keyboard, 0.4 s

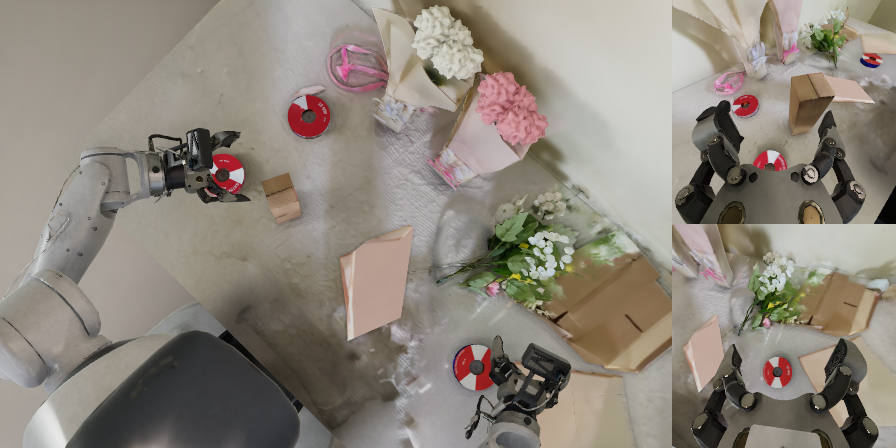R 343 1165 -75, 35 58 74, 90 2 -44, 121. L -169 1175 259, 94 30 15, 15 2 -99, 107. Camera 1368, 0 99 13, 100 0 0

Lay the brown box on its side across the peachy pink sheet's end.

L> a3 f34 s33 i2 q4 l10 x7
